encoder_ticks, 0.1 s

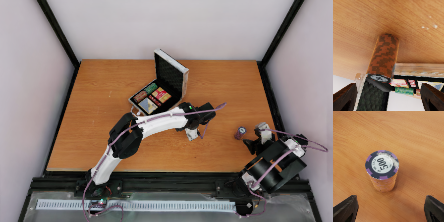R joints -55 75 30 -40 -52 -84, 215 -382 70, 69 40 -61, 51 -86 1, 69. L joints -61 127 107 -58 -33 92, 305 -70 94, 57 11 -82, -44 88 -19, 68. Camera -178 1 952, 52 1 -85, 0 -100 -1
1420,2901,2393,1595,1454,1096,69,1351,3491,3264,1386,1669,3097,68

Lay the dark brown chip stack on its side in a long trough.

1415,2905,2393,1575,1424,1083,70,1334,3530,3306,1337,1630,3161,68
